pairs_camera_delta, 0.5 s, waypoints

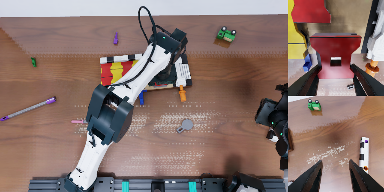R 381 26 611, 25 -38 89, 94 30 -14, 44. L 63 -50 780, 2 35 94, 99 -11 2, 52. Camera 794, -2 -35 -93

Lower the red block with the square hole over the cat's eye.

R: position x=+0 y=+0 z=+0 rotation rx=+0.1 ry=+0.0 rz=+0.0 grip=+1 | L: position x=-8 y=-7 z=+4 rotation rx=-0.5 ry=-0.4 rz=+0.3 grip=-41
